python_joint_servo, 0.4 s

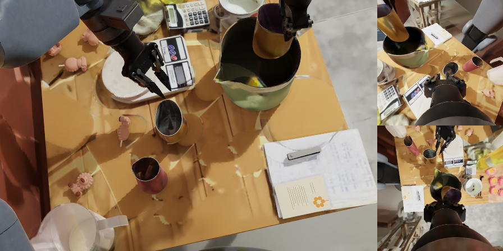R joints -111 -74 76 74 54 -27 -72, 545 -86 209, 1 1 -100, 99 15 1, 3. L joints 117 70 -47 -71 -76 -27 71, 485 166 98, -30 -36 -88, -87 49 9, 22. Camera 145 1 856, 32 14 -94, 5 -99 -13
right.servo_j([-1.931, -1.294, 1.325, 1.295, 0.948, -0.467, -1.248])
right.gripper.move(0.003)
left.servo_j([2.035, 1.225, -0.822, -1.240, -1.325, -0.469, 1.234])
left.gripper.move(0.022)

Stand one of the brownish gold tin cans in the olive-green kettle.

right.servo_j([-2.002, -1.304, 1.273, 1.333, 0.987, -0.456, -1.119])
right.gripper.move(0.000)
left.servo_j([2.057, 1.244, -0.815, -1.312, -1.299, -0.455, 1.136])
left.gripper.move(0.014)
